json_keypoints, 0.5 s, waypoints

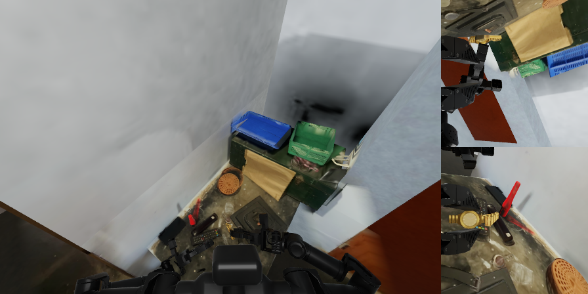R 316 -43 128, 36 78 -51, 44 -62 -65, 34. L 243 83 194, 41 -89 18, -42 0 91, 36. Camera -61 54 1200, 70 -2 -71, -2 -100 1
{"right": {"points": [273.1, -136.7, 189.2, 304.0, -26.0, 145.4, 327.7, -59.3, 110.7]}, "left": {"points": [194.1, 189.8, 171.9, 231.6, 82.5, 219.2, 254.9, 82.7, 168.7]}}

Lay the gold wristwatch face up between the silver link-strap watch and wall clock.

{"right": {"points": [290.5, -87.9, 171.2, 328.7, -29.3, 73.1, 338.8, -46.1, 69.1]}, "left": {"points": [193.1, 190.1, 172.2, 230.9, 83.0, 219.7, 254.1, 83.2, 169.2]}}
